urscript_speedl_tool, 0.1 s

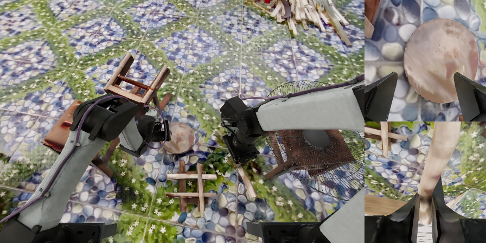R 199 577 147, 4 100 -5, 96 -2 28, 18. L -101 776 355, 31 65 69, 95 -29 -15, 86. Camera 875, 0 88 47, 100 0 0

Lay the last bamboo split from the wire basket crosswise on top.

speedl(in_tool([0.008, -0.077, 0.067, 0.03, 0.04, 0.09]), a=5) # right
rq_move(255) # right
speedl(in_tool([0.000, 0.000, 0.000, 0.00, 0.00, 0.00]), a=5) # left
rq_move(0) # left
